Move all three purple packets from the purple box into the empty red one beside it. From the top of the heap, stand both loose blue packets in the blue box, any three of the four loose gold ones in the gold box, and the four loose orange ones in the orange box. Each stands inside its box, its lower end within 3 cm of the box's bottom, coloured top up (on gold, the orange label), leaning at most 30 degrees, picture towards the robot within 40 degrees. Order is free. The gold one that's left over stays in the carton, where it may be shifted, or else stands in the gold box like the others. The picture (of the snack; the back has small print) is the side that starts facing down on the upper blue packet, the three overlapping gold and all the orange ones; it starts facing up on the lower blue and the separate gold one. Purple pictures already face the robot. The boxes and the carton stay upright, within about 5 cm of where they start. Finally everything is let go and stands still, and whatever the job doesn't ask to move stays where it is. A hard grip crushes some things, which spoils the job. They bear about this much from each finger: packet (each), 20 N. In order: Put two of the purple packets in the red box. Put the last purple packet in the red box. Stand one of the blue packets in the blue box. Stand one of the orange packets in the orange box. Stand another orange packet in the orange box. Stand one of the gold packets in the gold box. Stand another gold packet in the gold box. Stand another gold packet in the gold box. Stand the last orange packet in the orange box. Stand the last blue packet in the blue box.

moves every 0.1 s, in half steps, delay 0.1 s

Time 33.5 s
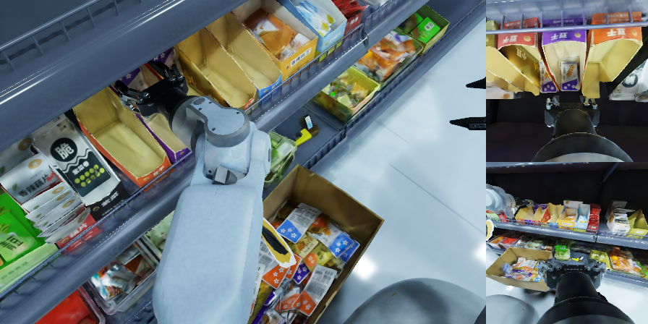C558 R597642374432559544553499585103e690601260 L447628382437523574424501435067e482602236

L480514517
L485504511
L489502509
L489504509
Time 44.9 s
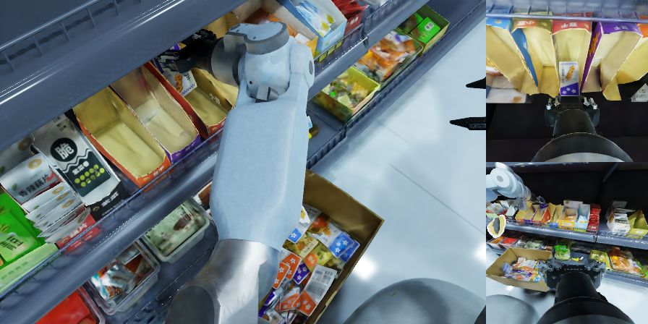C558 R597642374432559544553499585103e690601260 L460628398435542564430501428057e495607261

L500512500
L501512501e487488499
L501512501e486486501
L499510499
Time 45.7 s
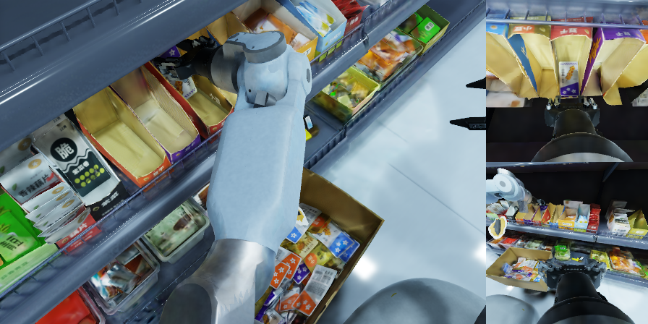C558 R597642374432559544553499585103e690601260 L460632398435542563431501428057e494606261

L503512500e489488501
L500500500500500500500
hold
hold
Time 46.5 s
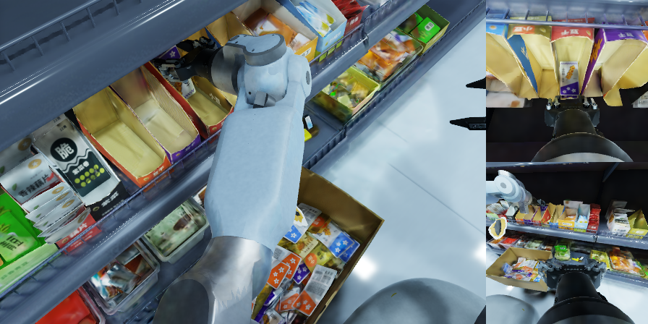C558 R597642374432559544553499585103e690601260 L460632398435541564431502428063e493604261

hold
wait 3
L499490501
L497482503
L496472504
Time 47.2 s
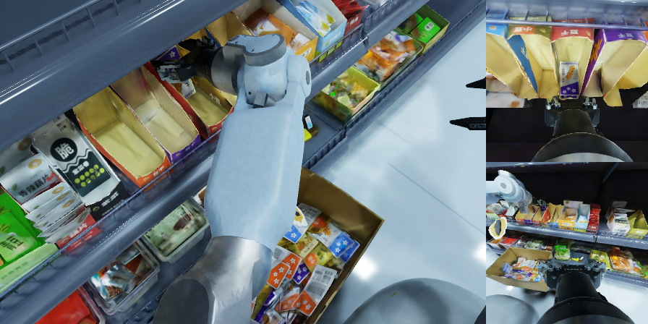C558 R597642374432559544553499585103e690601260 L460632398435542564431502428070e492604261

L495468506
L519470485e484488491
L542476463e485498475
L571480443
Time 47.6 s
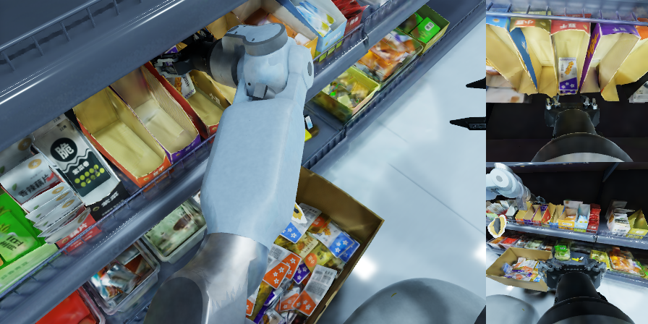C558 R597642374432559544553499585103e690601260 L461627396434542563432502427070e491603260

L589486429
L598496425501508496500
L601500427504510493500
L596516428509514484500
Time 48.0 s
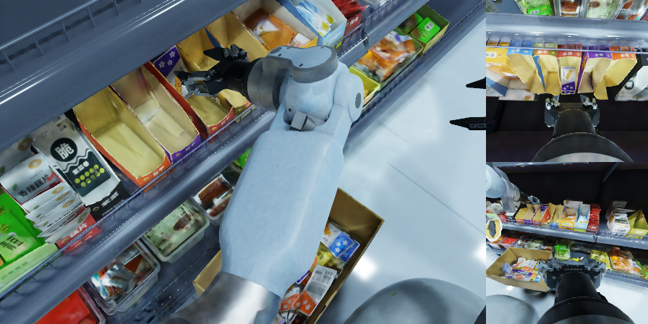C558 R597642374432559544553499585103e690601260 L476625382436542564430503428070e490607250

L599530433513520477500
L589546429510520474500e513540396
L589550429509518473500e519536399
L579564431504512466500
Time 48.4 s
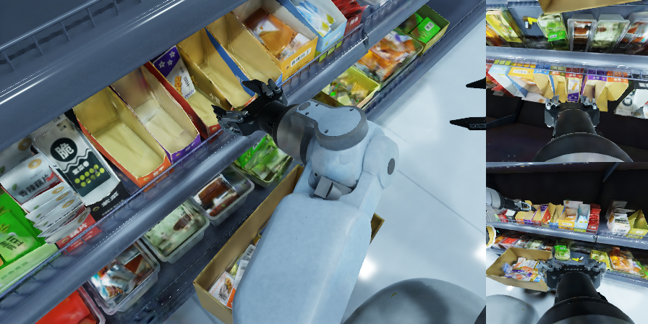C558 R597642374432559544553499585103e690601260 L494632368451545574424519438070e490613233

L569572433500510465500
L555580439497506462500
L547592443492502461500
L535598453491498459500
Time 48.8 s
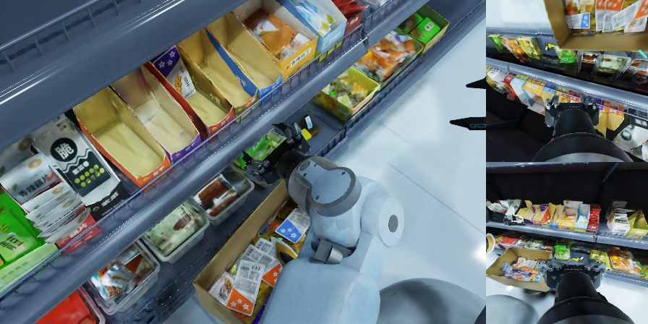C558 R597642374432559544553499585103e690601260 L507648356469557576428538442070e493616217

L528604460490496458500
L514612467487492458500
L509616473485490457500e531520477
L506616478485490457500e532522486
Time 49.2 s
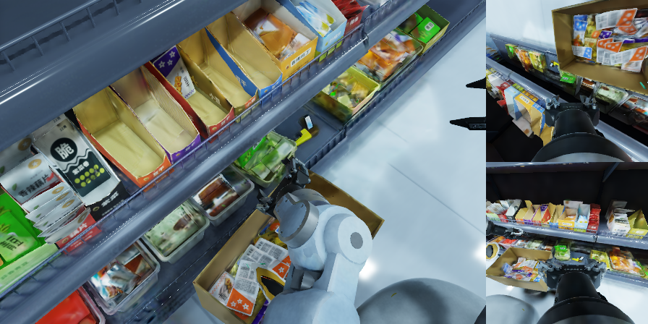C558 R597642374432559544553499585103e690601260 L513669348486570571444553437070e497618209

L509618481485490457500
L506618484485490457500
L508620488487492455500
L509620490488492457500
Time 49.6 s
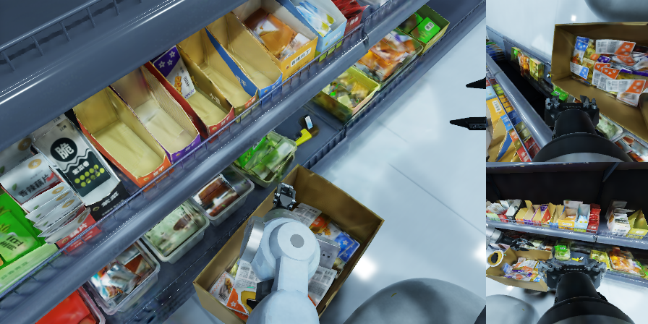C558 R597642374432559544553499585103e690601260 L516691345507577563466561429070e502621208

L511622488488494457500
L518620489488496454500
L515620492488496454500
L501572499493496475500e519516544
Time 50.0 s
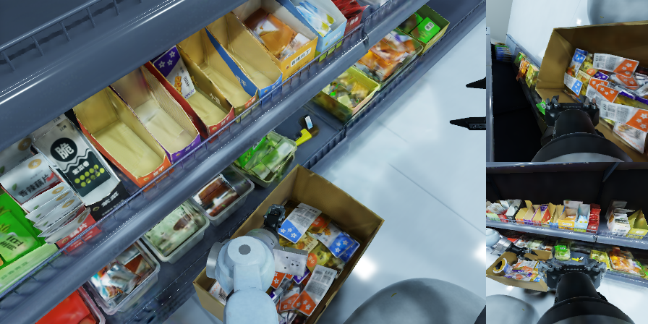C558 R597642374432559544553499585103e690601260 L522714343531575558489563423070e506625214

L490530496497498494500
L497500503
L502498504
L502498504
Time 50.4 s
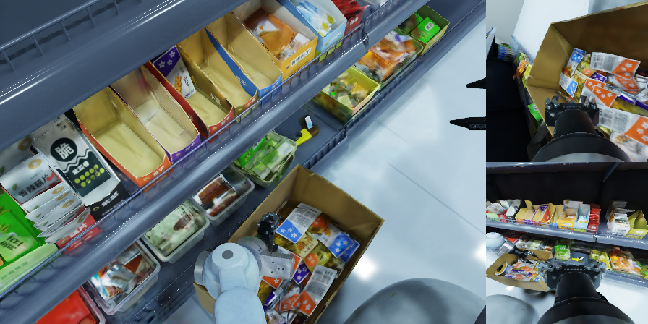C558 R597642374432559544553499585103e690601260 L521721343536575556494562422070e507627219

L502498504
L502496504
hold
hold
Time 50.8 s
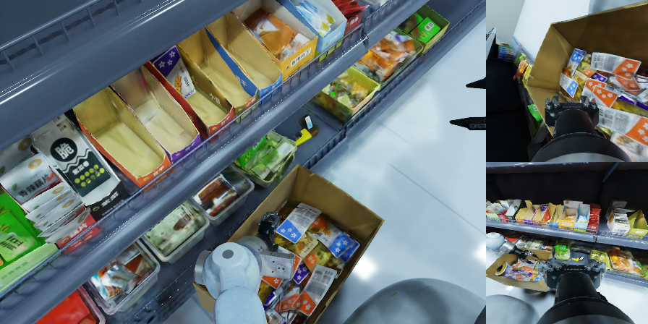C558 R597642374432559544553499585103e690601260 L521721343536574556494562422070e508627219

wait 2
L503504500501498501494
L503510500501498501494
L507514498501500501488
L506516497503500503488
L504518496503500503488
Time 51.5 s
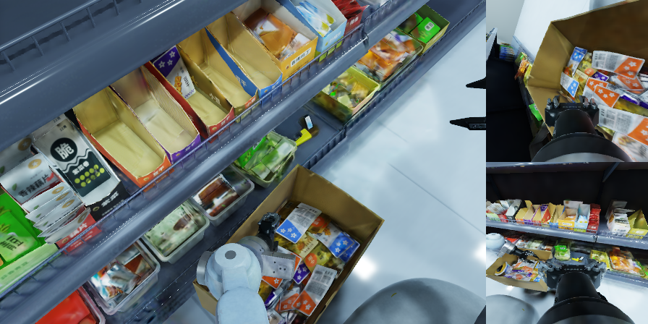C558 R597642374432559544553499585103e690601260 L521721344534574558493564423060e508627219

L505518494501498501488
L505518494501498501488
L505518494501500501488e493496502
L505518494500500500488e492496503
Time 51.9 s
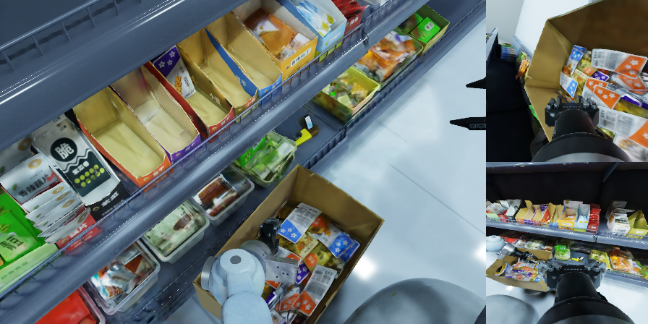C558 R597642374432559544553499585103e690601260 L522724344533573560493566425044e509628219

L500516494499500501490
L497514494499498501493
L501512496
L504514496
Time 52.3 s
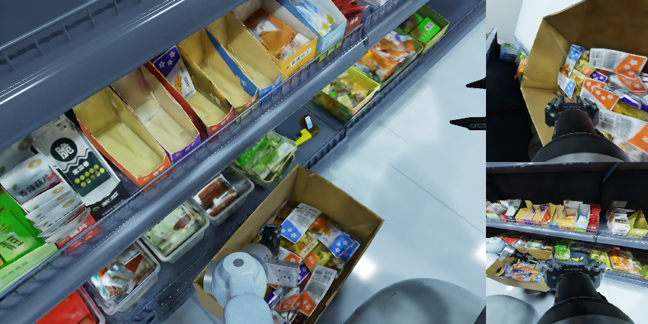C558 R597642374432559544553499585103e690601260 L522726344533573560493565425033e508627219

L505516494
L504516493
L504516493
L504516493
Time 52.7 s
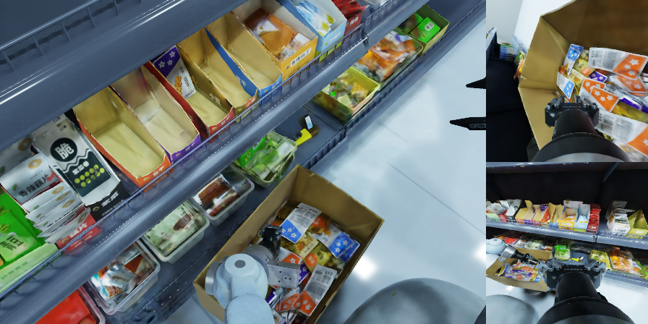C558 R597642374432559544553499585103e690601260 L522728343532573560493566425032e509628220

L504516493
L504510496
L504506496e493496502
L504504496e493496502
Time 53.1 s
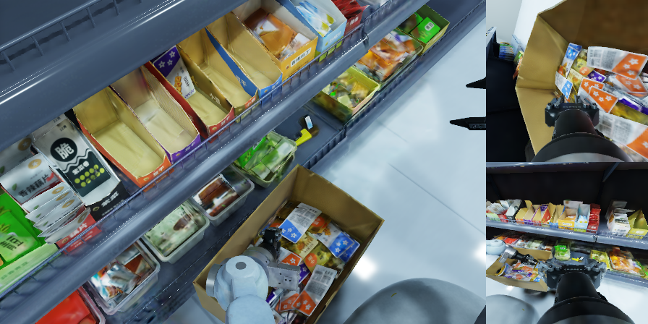C558 R597642374432559544553499585103e690601260 L523730343533573560493566425032e509628220

L498504496
L494502497
L497502497
L498502496
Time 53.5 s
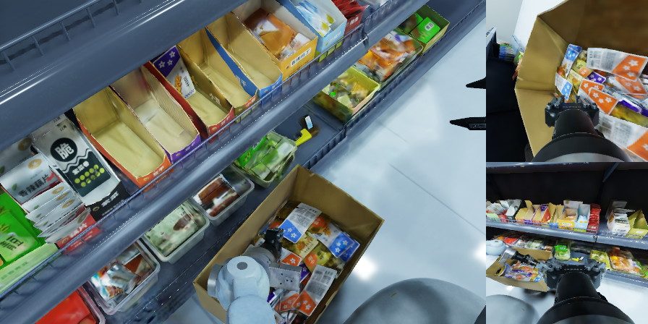C558 R597642374432559544553499585103e690601260 L523730343533573560493565425032e509628221

L499502499
hold
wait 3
L506498505
L508496510
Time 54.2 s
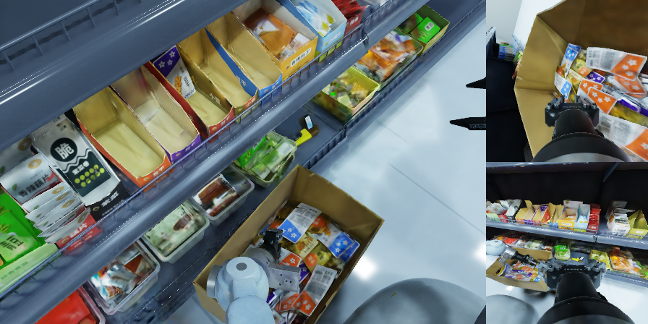C558 R597642374432559544553499585103e690601260 L523730342532573560493565424032e509628221

L511494515
L511492515
L511492515
L509490514501502501500
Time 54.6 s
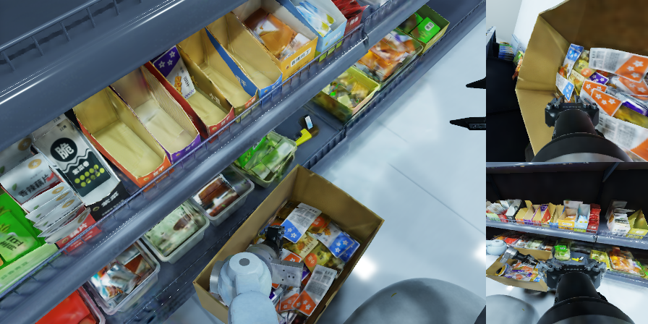C558 R597642374432559544553499585103e690601260 L524730345532573560493565424032e509628222

L511486518502502504500
L511486518502504507500
L514482518505504507500
L509480517505504507500
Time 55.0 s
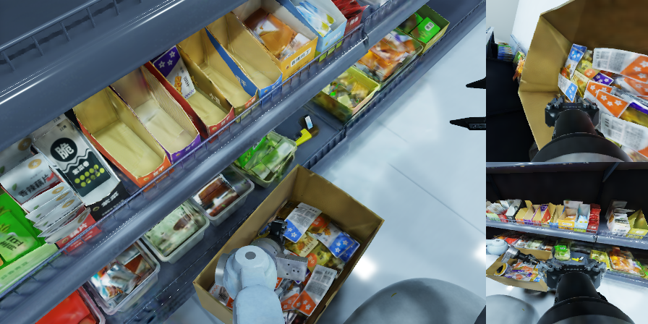C558 R597642374432559544553499585103e690601260 L526728347531574560490566425032e509628223

L509478517505504507500
L509480514503506508500
L509480517503506508500
L509480517505504507500
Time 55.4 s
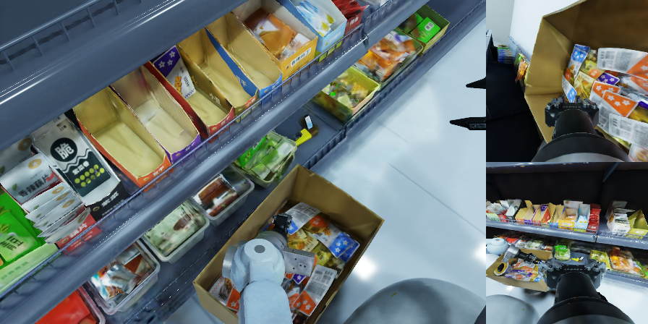C558 R597642374432559544553499585103e690601260 L527724350529574561484567427032e509628223

L509480517503504506500
L512482516503506506500
L506486514503504506500
L505492507
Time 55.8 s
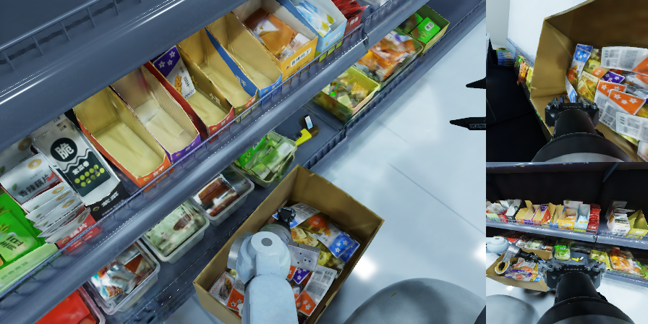C558 R597642374432559544553499585103e690601260 L528721353527574562480567429032e508628224

L504496501
hold
hold
L501502501500500500494
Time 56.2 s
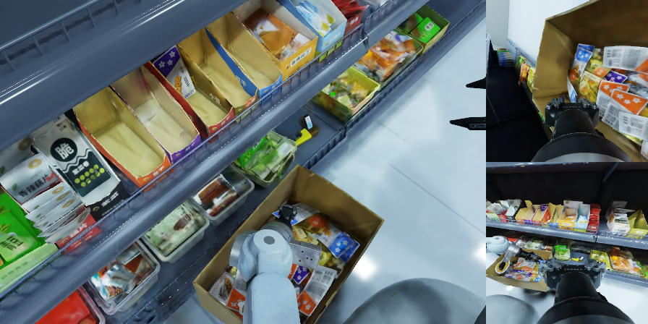C558 R597642374432559544553499585103e690601260 L529720354527573563479568430032e508628224

L502506504500500500494
L503504503500500500488
L501502501500500500488
L499500501500500500488
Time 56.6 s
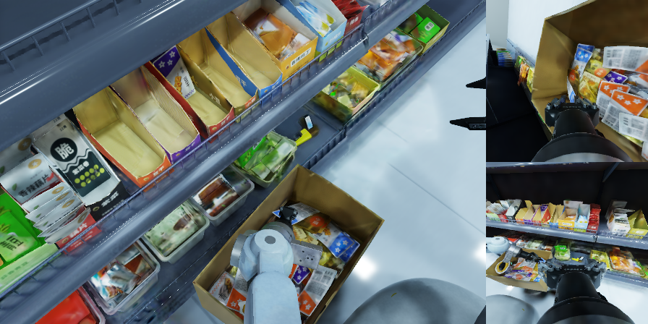C558 R597642374432559544553499585103e690601260 L529721354527573562479568429022e509628224

L499500501500500500489
L499500501500500500491
L499500501500500500493
hold
